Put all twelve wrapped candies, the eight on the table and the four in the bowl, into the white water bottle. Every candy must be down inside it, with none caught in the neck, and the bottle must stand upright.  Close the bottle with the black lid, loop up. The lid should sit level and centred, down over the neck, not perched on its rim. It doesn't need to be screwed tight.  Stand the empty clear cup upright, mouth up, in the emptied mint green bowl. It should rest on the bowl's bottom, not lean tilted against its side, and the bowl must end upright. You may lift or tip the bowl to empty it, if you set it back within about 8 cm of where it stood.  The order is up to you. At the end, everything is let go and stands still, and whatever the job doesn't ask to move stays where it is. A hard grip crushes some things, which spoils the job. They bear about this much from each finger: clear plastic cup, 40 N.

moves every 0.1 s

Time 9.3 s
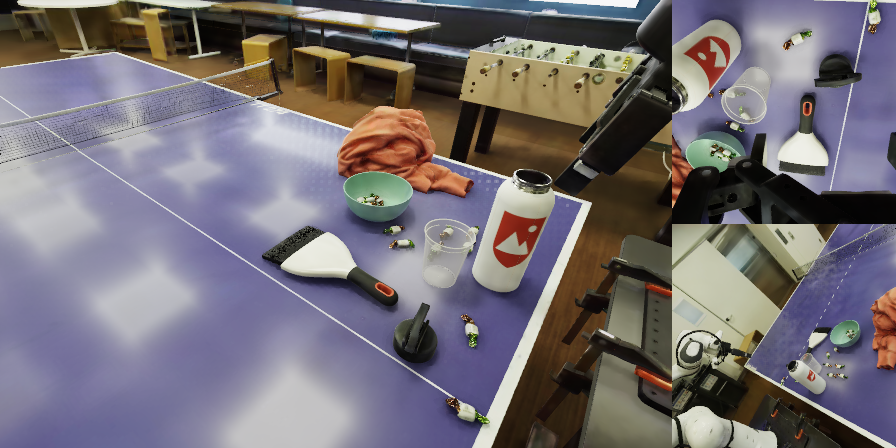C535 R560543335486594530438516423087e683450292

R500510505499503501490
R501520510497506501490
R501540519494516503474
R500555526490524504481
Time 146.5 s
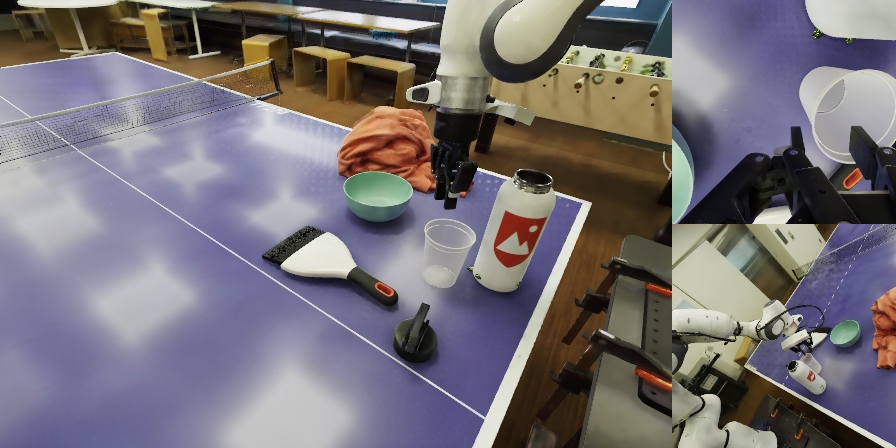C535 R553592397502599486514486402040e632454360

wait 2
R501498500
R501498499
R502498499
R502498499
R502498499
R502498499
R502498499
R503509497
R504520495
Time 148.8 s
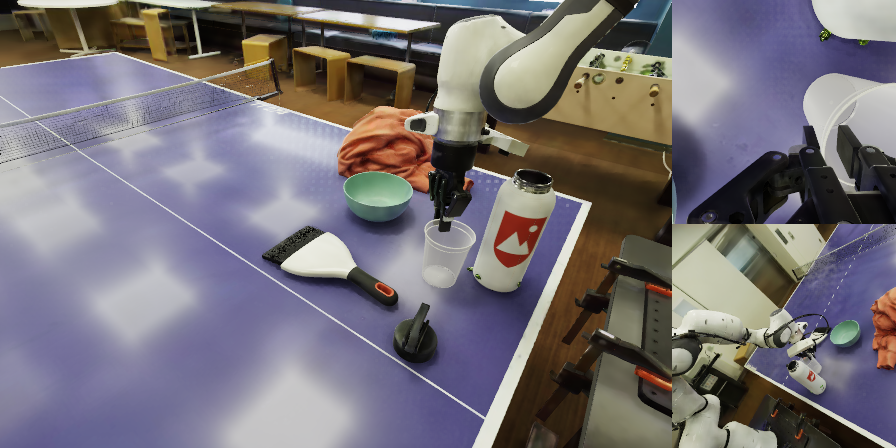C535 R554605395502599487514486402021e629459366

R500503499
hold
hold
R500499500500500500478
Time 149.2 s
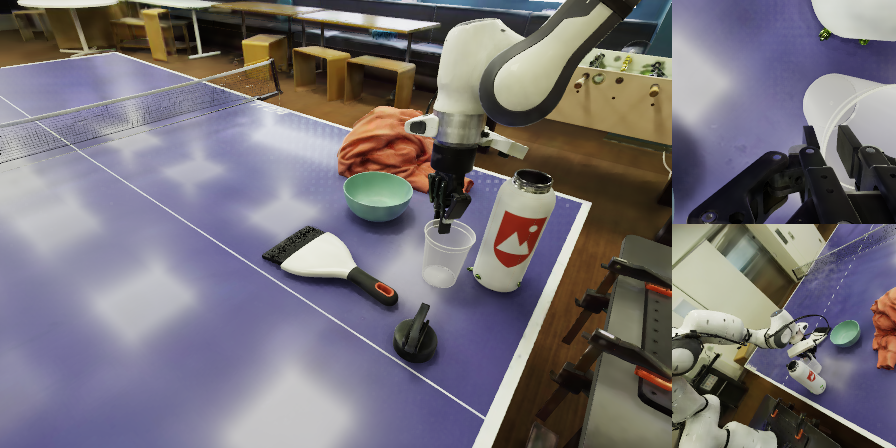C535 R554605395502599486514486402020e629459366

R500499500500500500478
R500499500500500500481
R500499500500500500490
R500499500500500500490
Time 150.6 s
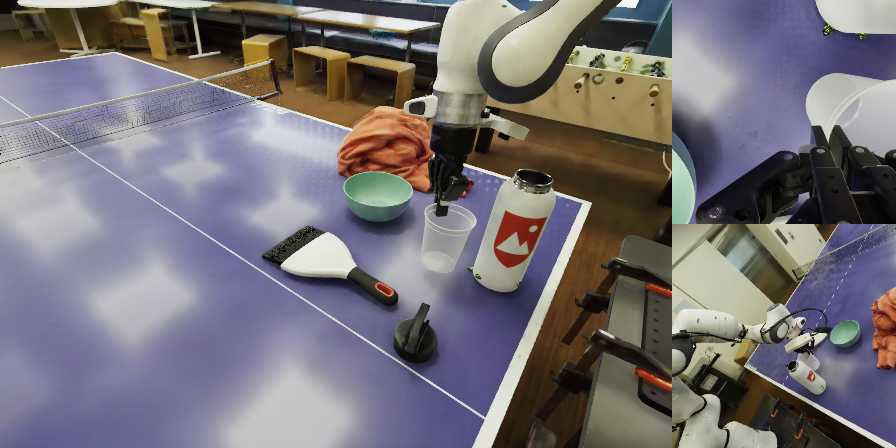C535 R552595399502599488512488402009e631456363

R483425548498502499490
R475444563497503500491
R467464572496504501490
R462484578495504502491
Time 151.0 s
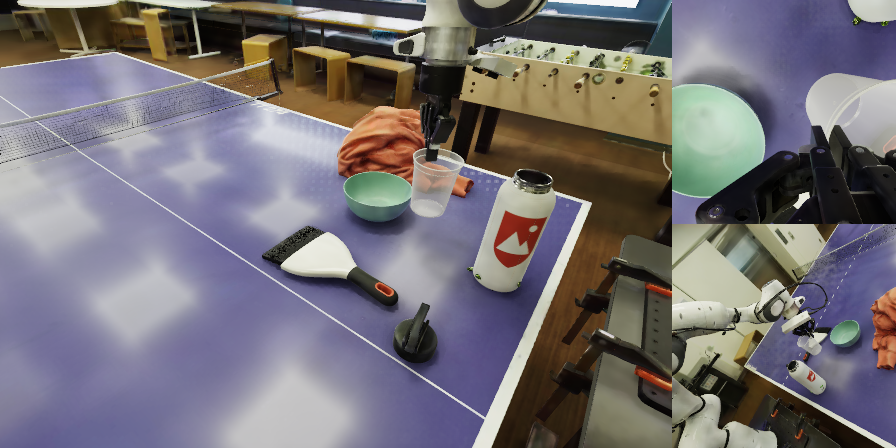C535 R546576417502600491507491401009e631456362

R458498584494504501490
R456507584494503500491
R455511584494502500491
R459518574495501500490
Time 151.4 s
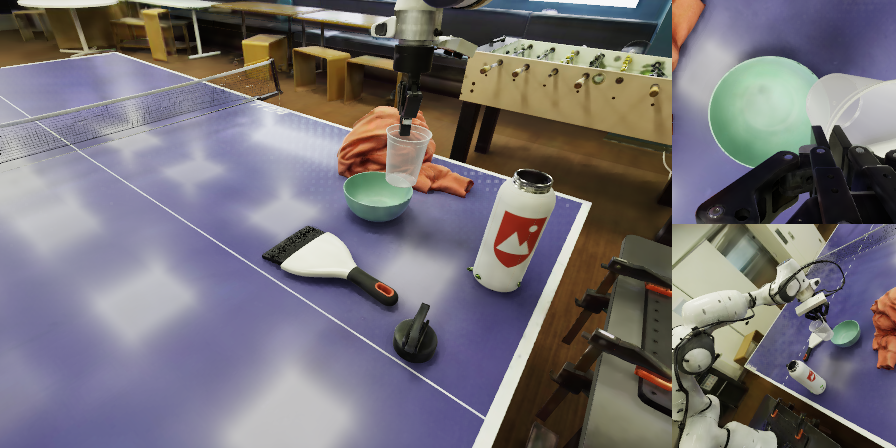C535 R536574440500599489501489401009e624469374

R464523564496500500490
R474528545496499500490
R482530529496498500490
R490523517497497500490
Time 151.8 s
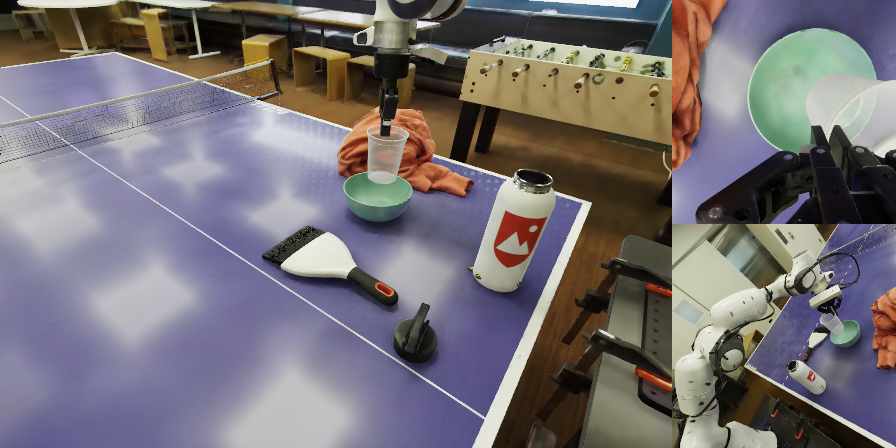C535 R529581452500599488499488401009e616485382

R496514510498497500490
R499505507498497500491
R501500505498497499490
R502499504498497499491
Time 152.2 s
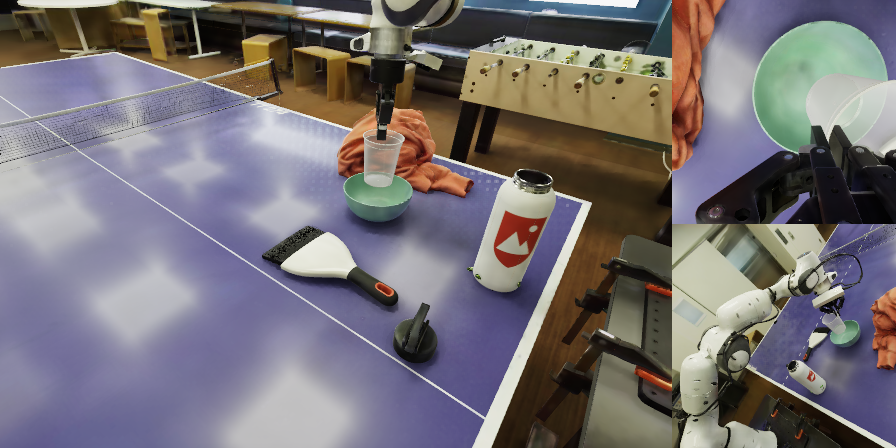C535 R527583453499599487499487401009e614488383

R503501503498497499490
R502503503499497500490
R501504502
R501503501
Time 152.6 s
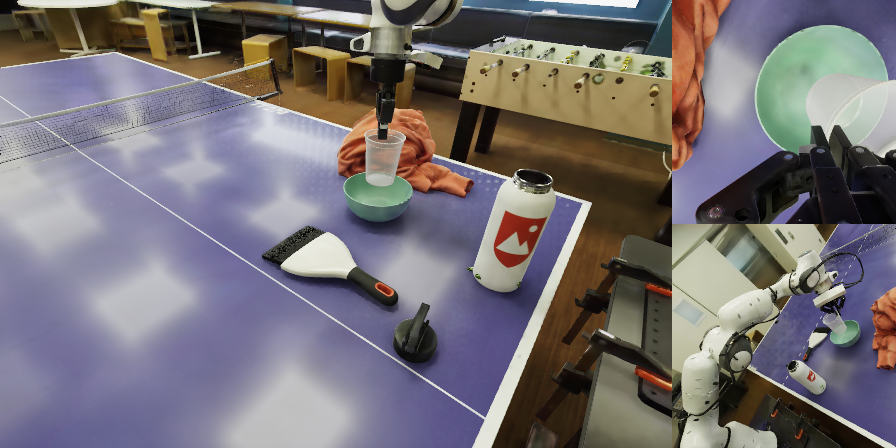C535 R528583454500599486501486401009e614490383

hold
hold
R500498499
R500498498
R500499498
R500499498
R501499499
R501499499
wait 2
R501513499
R500527500
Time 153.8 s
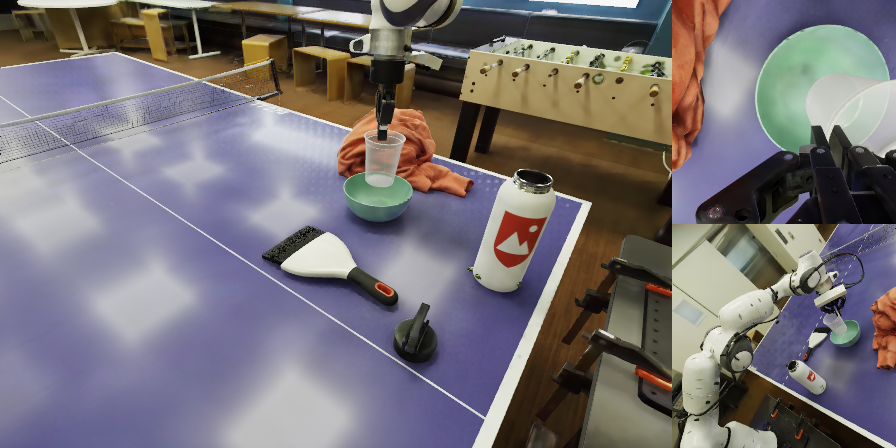C535 R528584454501599486502486401009e613491384

R500543501
R498556502
R496552502
R496544502
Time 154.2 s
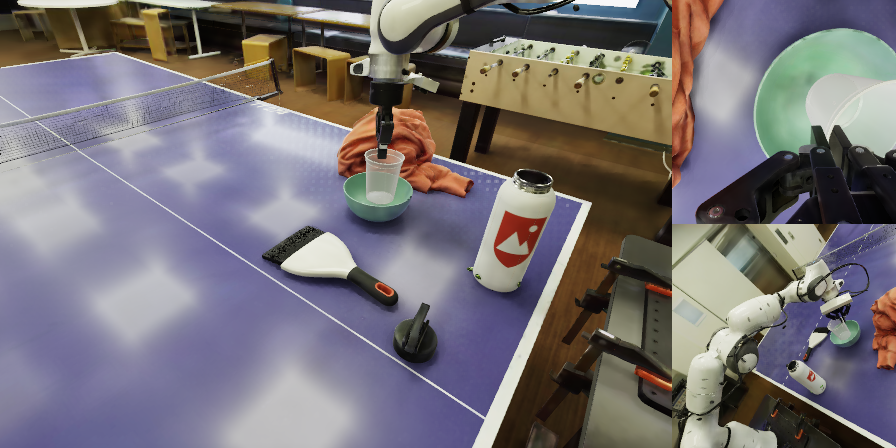C535 R529597454501599485501485401009e612496385

R495530503
R496521504
R496512505
R496508506
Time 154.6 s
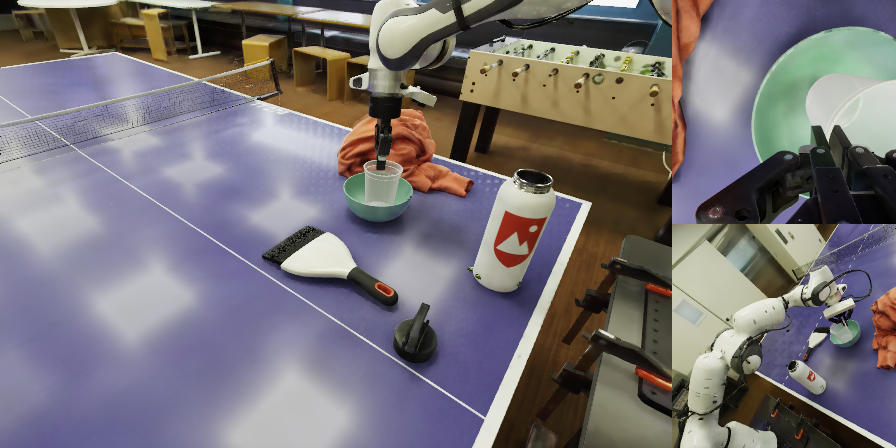C535 R529602453501599484501484401009e612498386

R496506506
R496505506
R496505506
R496505506
R497505505
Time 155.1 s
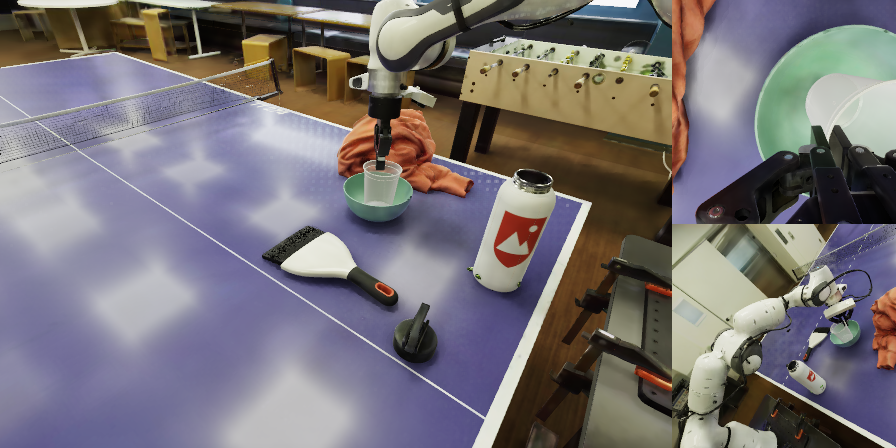C535 R529603454500599485501485401009e612499386

R497505503
R498503502
R499501501
hold
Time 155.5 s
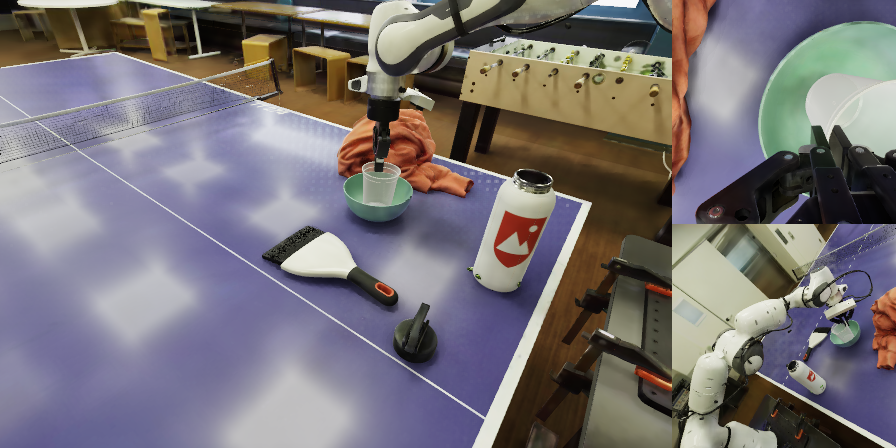C535 R528604455500599486502486401009e611500386

hold
hold
hold
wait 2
R500500499499500500524
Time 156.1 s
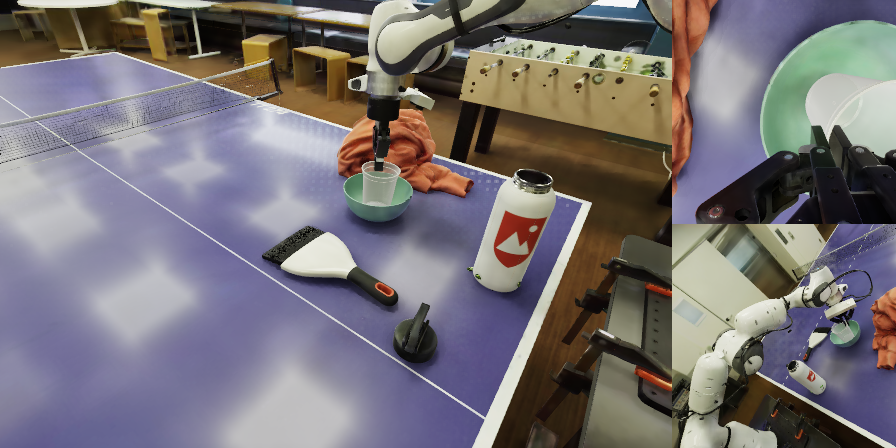C535 R528604455500599486502486401009e611500386

R500500499499500500525
R500500499499500500524
R500500499499500500514
R501500499499500500505
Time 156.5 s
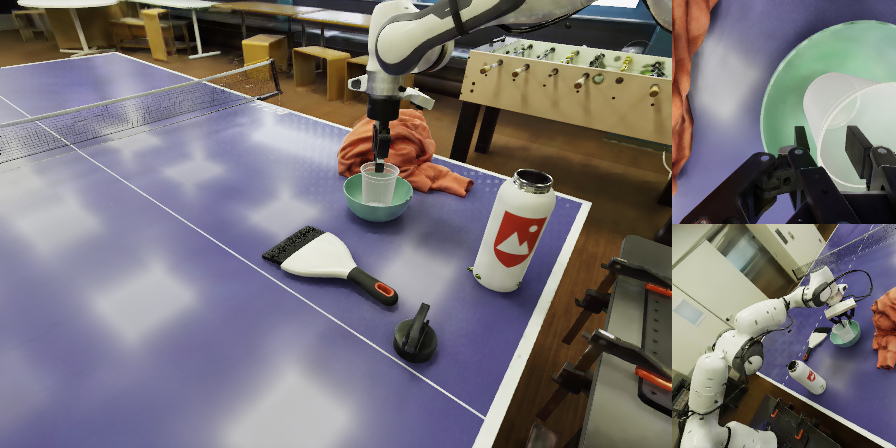C535 R528604455500599486502486401034e611500386

hold
hold
hold
hold
hold
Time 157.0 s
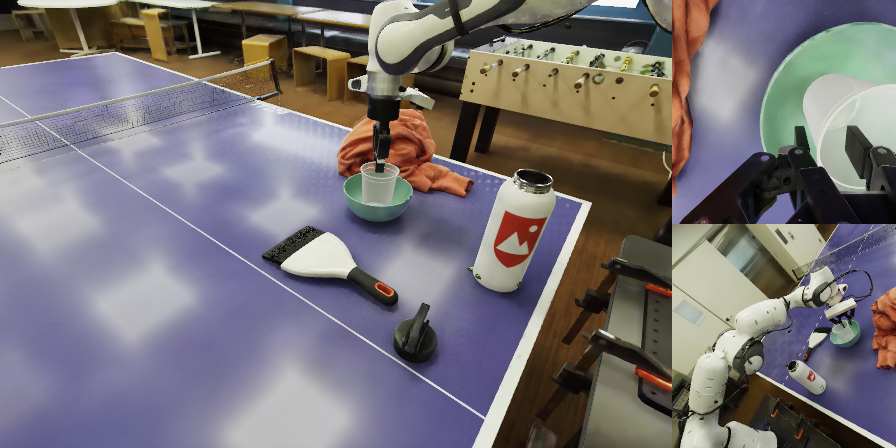C535 R528604455500599486502486401034e611500386

hold
hold
R499486500
R499473500
R500453487500498500507
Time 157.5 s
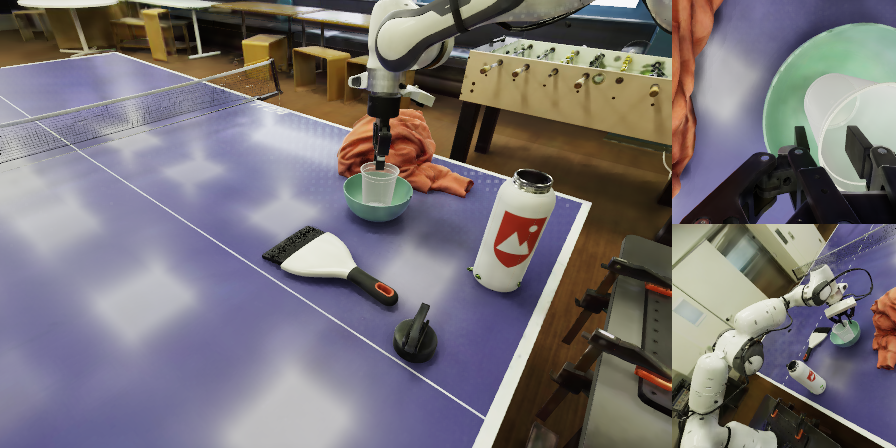C535 R528601456500599486502486401035e612498386

R501436473500496501507
R505438445501490501519
R512447420501485501515
R520468401502479501526
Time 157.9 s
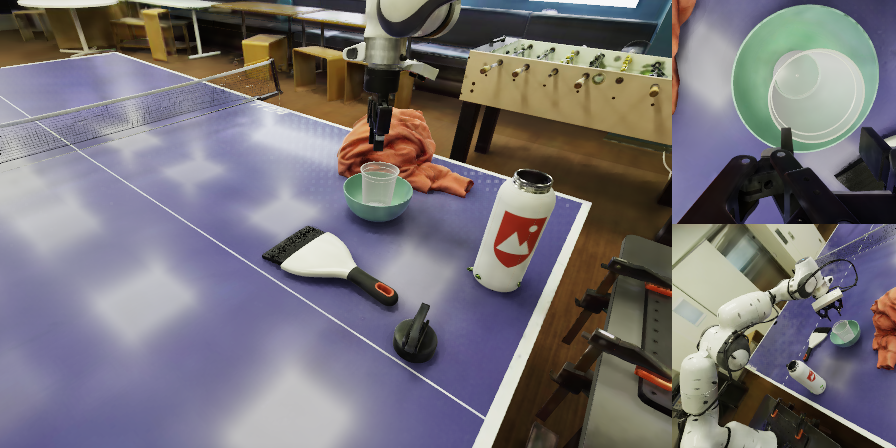C535 R524585445499599486512487402054e615486381

R526485391504476501516
R531498388505473501529
R535504388506471501521
R536506391506470501515
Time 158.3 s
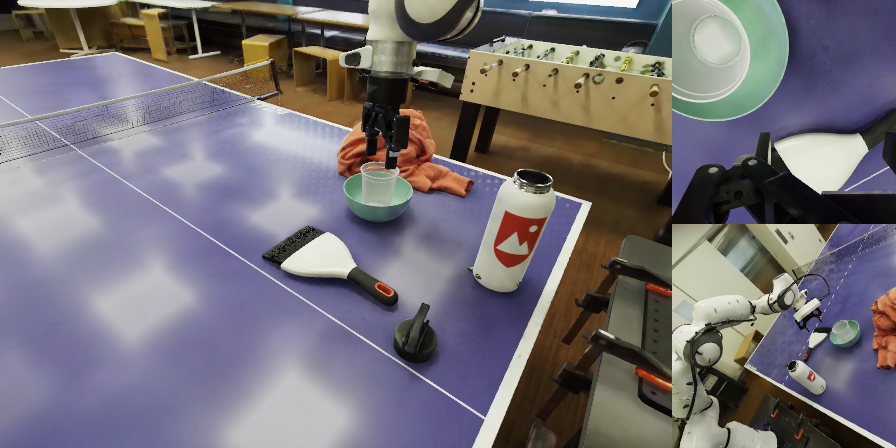C535 R524584414499599488539489409083e620468371

R536505395507469502505
R535504398508468502500
R534504401509468502500
R533506404509469502500
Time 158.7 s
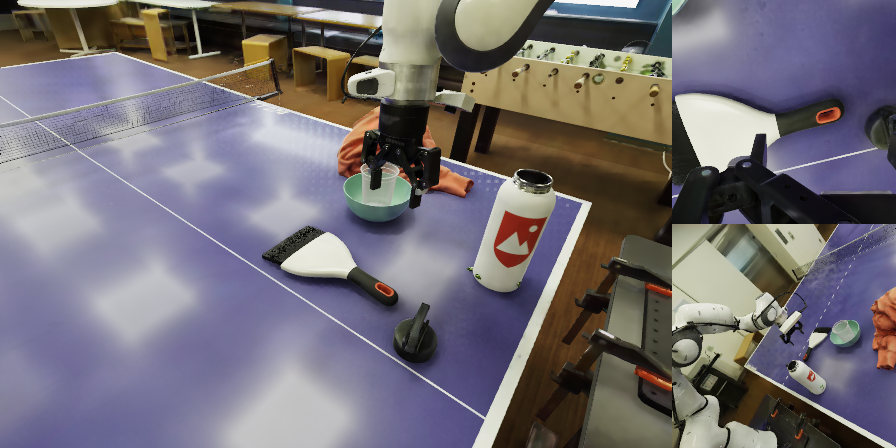C535 R527586382500599490566492425087e623458360

R531508406510470502500
R529517412509473501500
R526524416509476501500
R523534435507481501500
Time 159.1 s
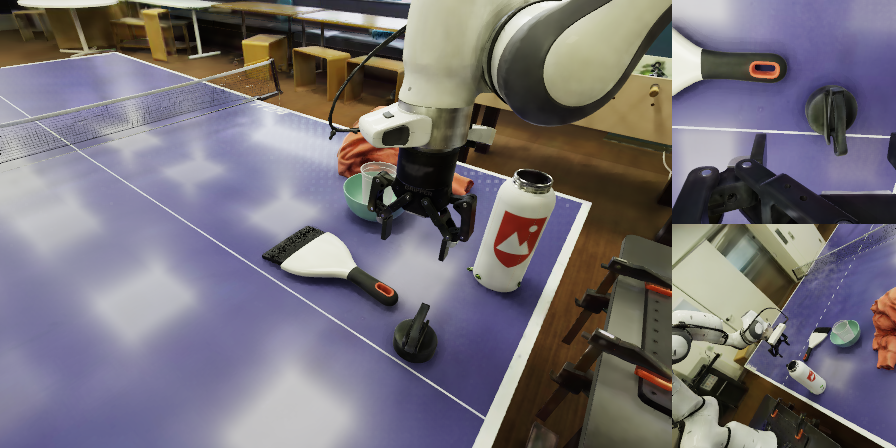C535 R531591355502600495585496447087e623453351

R519540451506487502500
R515539473504494502500
R510537486502498502500
R507527493
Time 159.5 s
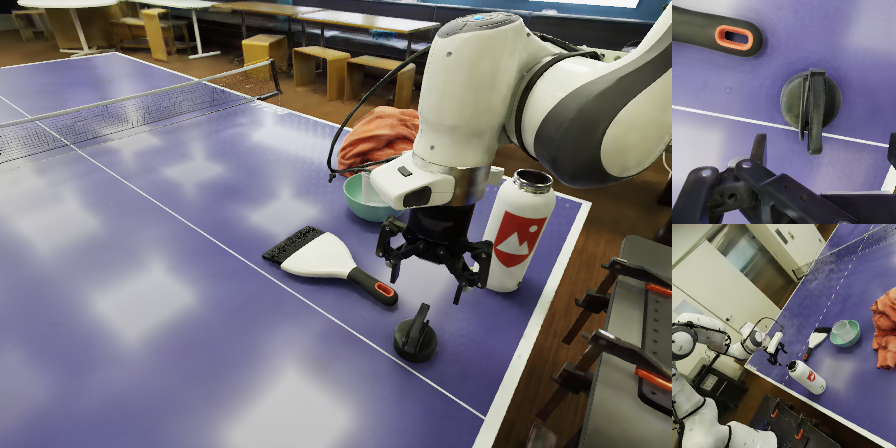C535 R534601345502600499590498456087e618455350

R505517496
R503508497501502502500
R502502497502502502500
R501500497502502502500
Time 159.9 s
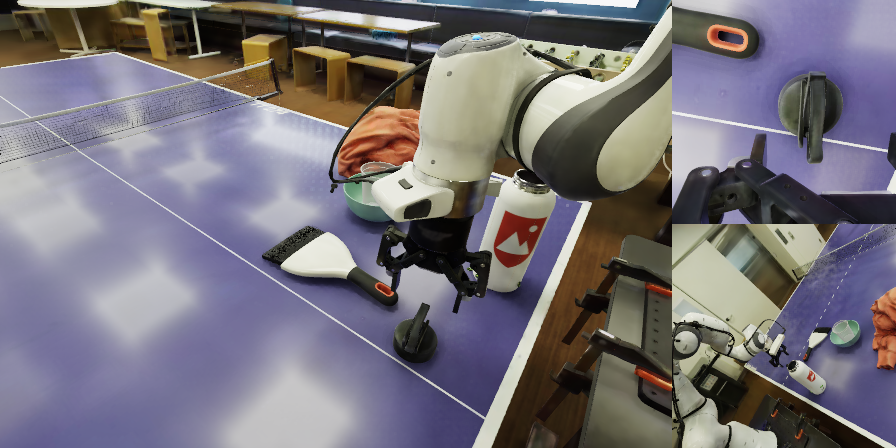C535 R534604345501600498589498455087e616457352

R502500497502502502500
R504500498
R505500500
R505499502
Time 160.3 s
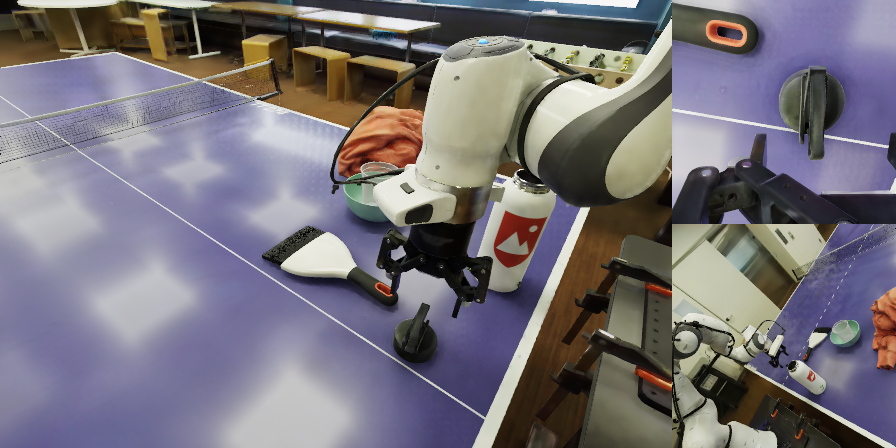C535 R534605344500600499589500454087e616457352

R504498502
R502497502
R501497501
R501498501
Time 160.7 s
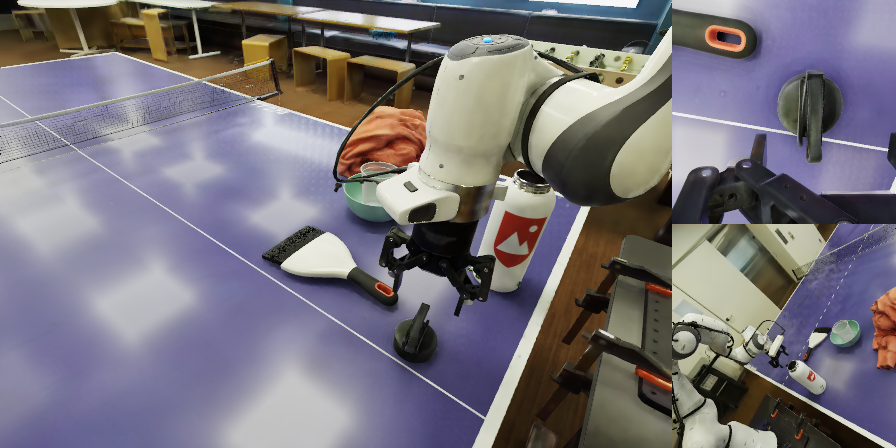C535 R535604345500600500589500454087e616456351

hold
hold
hold
hold
R499515499
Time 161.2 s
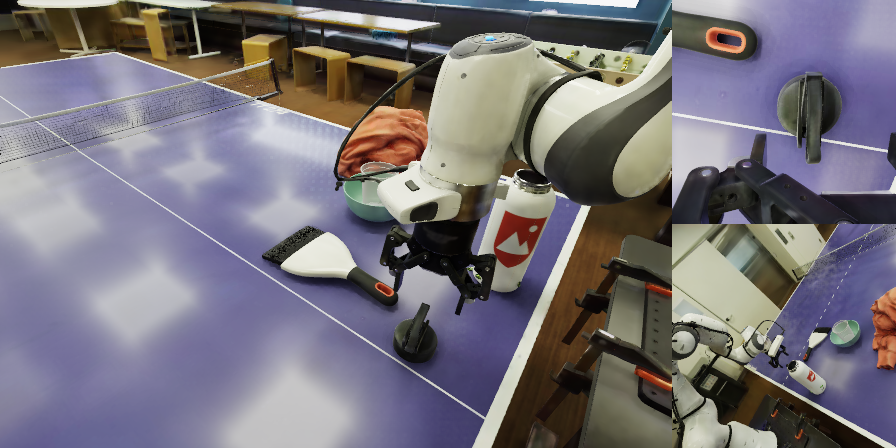C535 R535604345500600501589500454087e616456351

R498530499
R497547498
R497562496
R495559496497500499500
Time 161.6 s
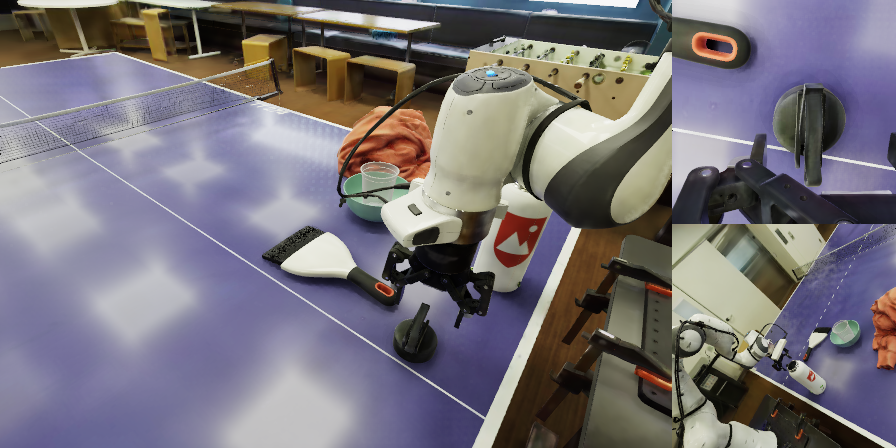C535 R537613345499600502589501454087e611460352

R492553497497500499500
R489541499
R489533501
R489523501
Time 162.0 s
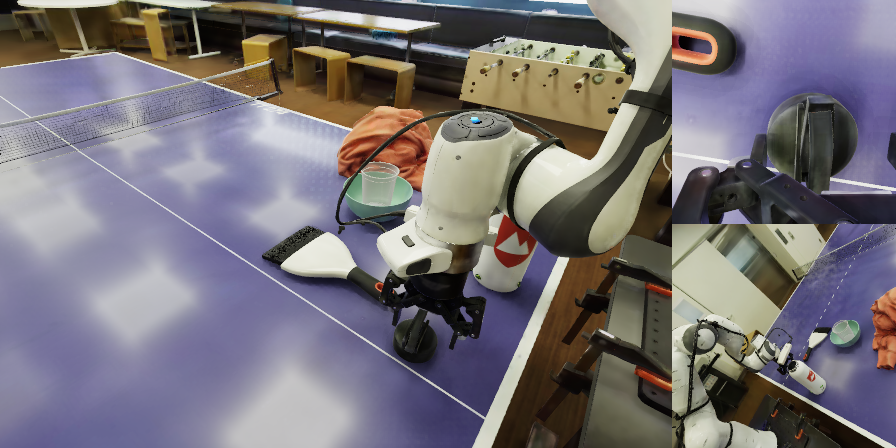C535 R537624344500600500589500454087e605467355

R491516501
R492511501
R493509501
R494508501
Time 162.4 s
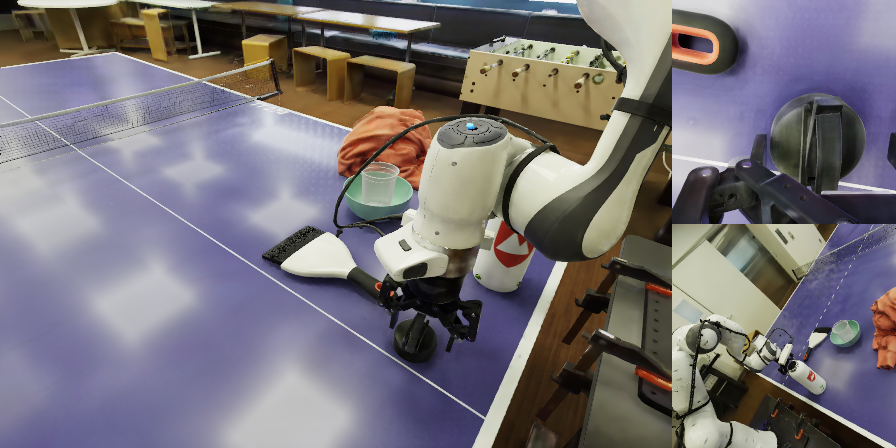C535 R536625344500600500589500454087e603468356

R494509501
R495508500
R497507500
R498505500
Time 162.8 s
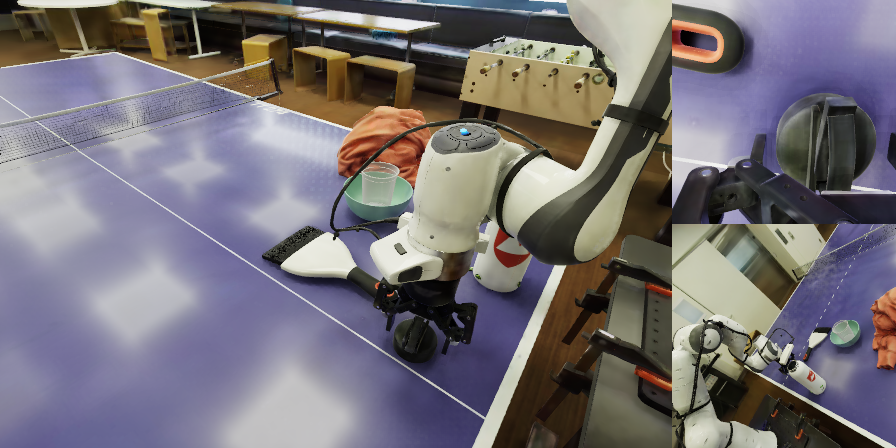C535 R535627344500600500589500454087e602470356

R499502500500500500460
R500499500500500500460
R501498500500500500460
R501497500500500500460
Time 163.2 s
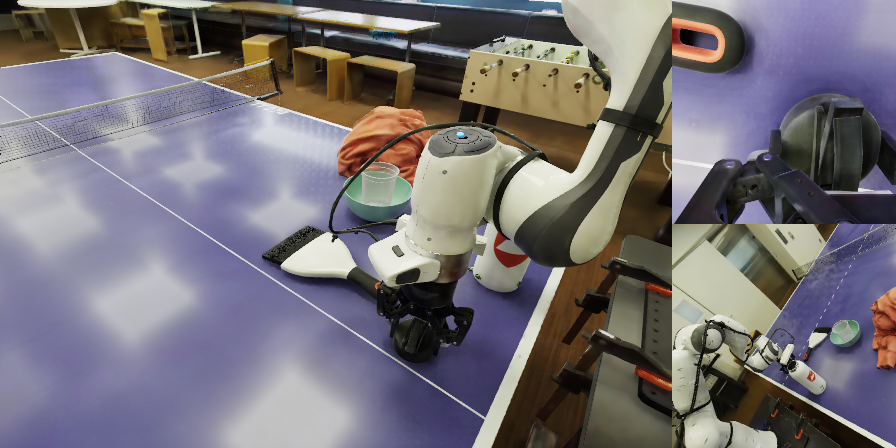C535 R535628344500600499589500454068e601471357

R501497500500500500460
R501497500500500500460
R501497500500500500460
R501497500
R501497500
R501497500
R501497500
R502484501
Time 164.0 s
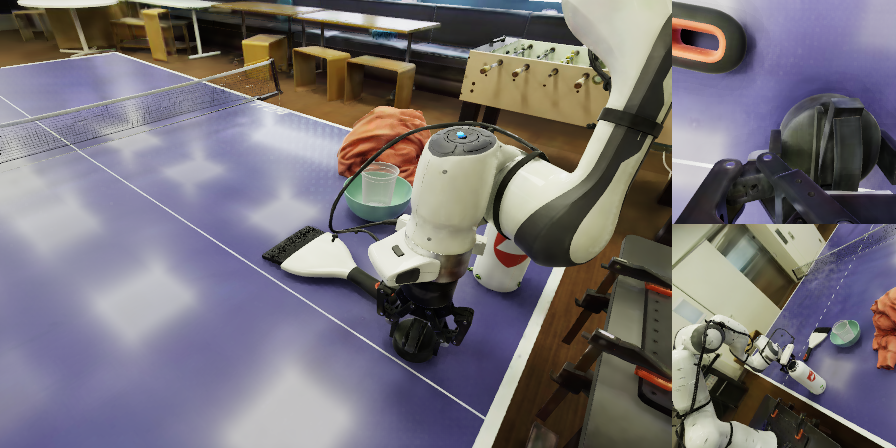C535 R534627345500600500589500454068e602470357

R503471501
R508446504500503499490
R515426508500505498490
R527411517501511498490
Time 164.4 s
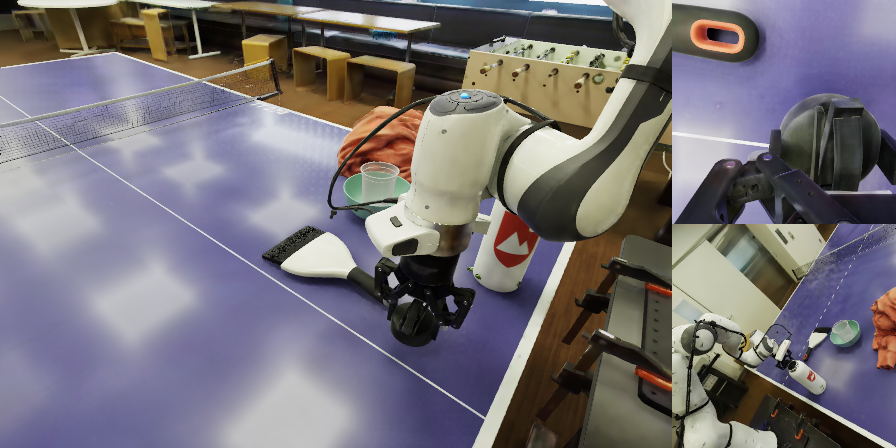C535 R532614345499600498586500449068e610463355

R538404524502516498490
R552407533502522498490
R561413539503526497490
R569421546504529497490
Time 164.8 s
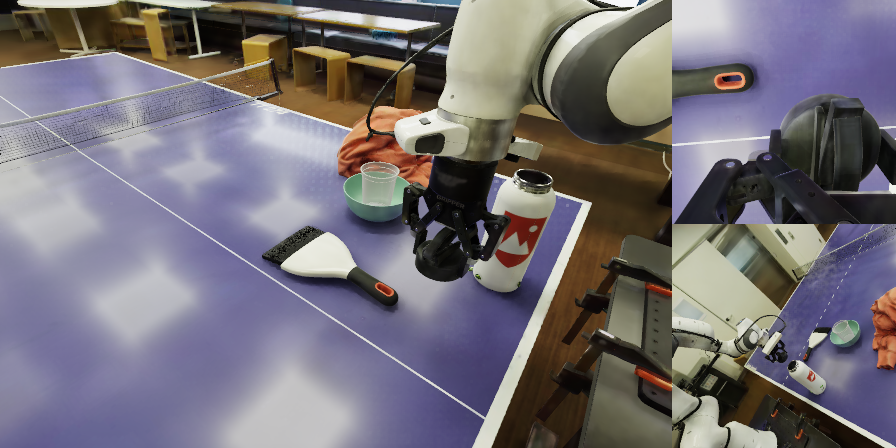C535 R542588353499600495570497429068e629447339

R572426549505531497490
R573431552505531498490
R572433553505530499490
R571441554504527500490
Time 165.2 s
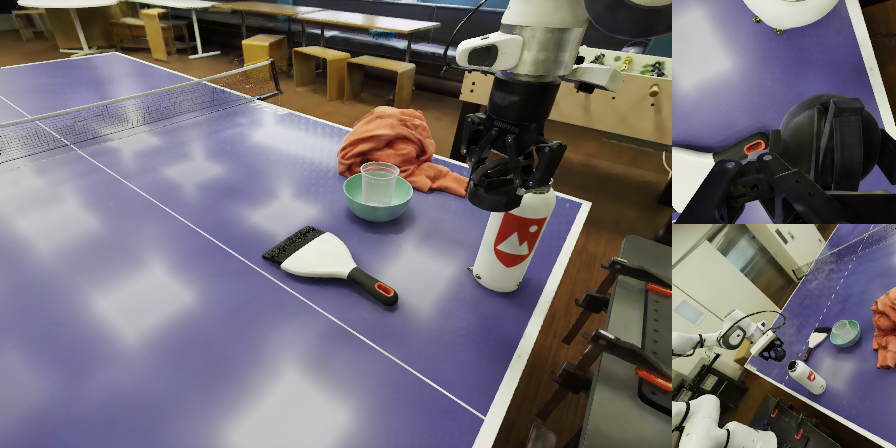C535 R561568369501600498543498410068e643441311

R569449553503524501490
R561470546501517502490
R553487539499511502490
R535507524498505502490
